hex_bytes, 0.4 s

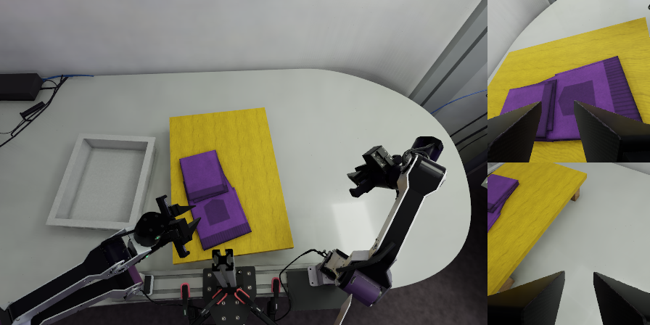R 309 733 351, -33 82 47, 80 -1 59, 31. L -130 791 254, 56 56 61, 36 50 -79, 35. Camera 1004, 1 89 46, 100 -1 0

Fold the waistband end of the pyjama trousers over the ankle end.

800800800800800800A5A86A9CE8B55C8902561975
